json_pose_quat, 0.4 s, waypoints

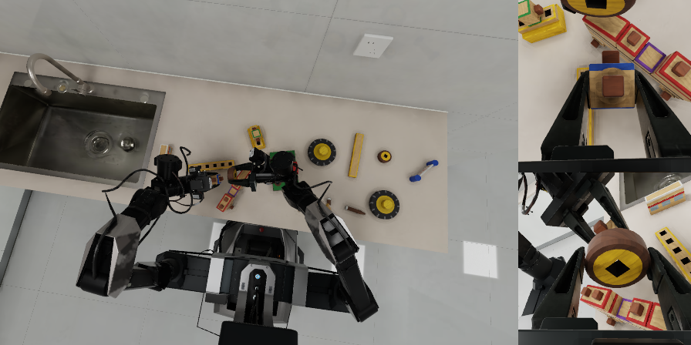R 359 125 199, -12 98 -15, 87 3 -50, 51. L 339 193 175, 34 -67 -65, -94 -24 -24, 31. Camera 239 20 950, 18 3 -98, 13 -99 -1
{"right": {"position": [0.359, 0.125, 0.199], "rotation": [0.585, -0.633, -0.415, -0.292], "gripper": 0.051}, "left": {"position": [0.339, 0.193, 0.175], "rotation": [0.157, 0.689, -0.594, 0.384], "gripper": 0.031}}

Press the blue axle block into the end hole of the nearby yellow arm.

{"right": {"position": [0.359, 0.124, 0.199], "rotation": [0.585, -0.633, -0.416, -0.291], "gripper": 0.010}, "left": {"position": [0.338, 0.196, 0.173], "rotation": [0.147, 0.702, -0.589, 0.373], "gripper": 0.000}}
